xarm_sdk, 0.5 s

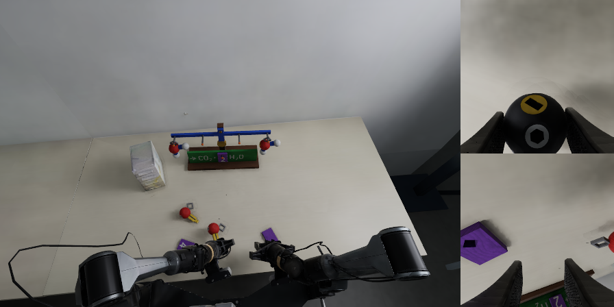R 122 -132 75, 54 36 -76, -12 93 35, 35. L 133 26 49, 31 -26 -92, -18 93 -33, 49. Camera -87 -25 983, 56 -3 -83, -9 -100 -3
right.set_servo_cartesian([122.0, -132.1, 75.3, 155.2, 32.8, 173.4])
right.set_gripper_position(300)
left.set_servo_cartesian([132.9, 25.9, 48.8, -160.4, 13.7, -164.2])
left.set_gripper_position(419)

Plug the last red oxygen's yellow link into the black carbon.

right.set_servo_cartesian([160.8, -102.2, 127.0, 144.1, 25.4, 148.4])
right.set_gripper_position(293)
left.set_servo_cartesian([133.5, 51.3, 58.8, -163.8, 17.8, -168.9])
left.set_gripper_position(55)
